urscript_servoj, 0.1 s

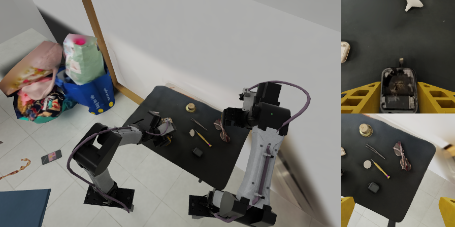R joints -13 77 98 -83 -6 -11, 275 -275 323, 48 0 -88, -1 -100 -1, 94. L joints -27 100 43 0 23 28, 309 5 35, 29 -57 -77, -88 -47 1, 37. Camera -100 -32 930, 53 3 -85, 9 -100 2
servoj([-0.2284, 1.3367, 1.7078, -1.4554, -0.1054, -0.1896]) # right
rq_move(0) # right
servoj([-0.4638, 1.7386, 0.7535, 0.0053, 0.3935, 0.4875]) # left
rq_move(154) # left

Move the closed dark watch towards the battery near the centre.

servoj([-0.4623, 1.7560, 0.7149, 0.0582, 0.3725, 0.4716]) # left
rq_move(182) # left
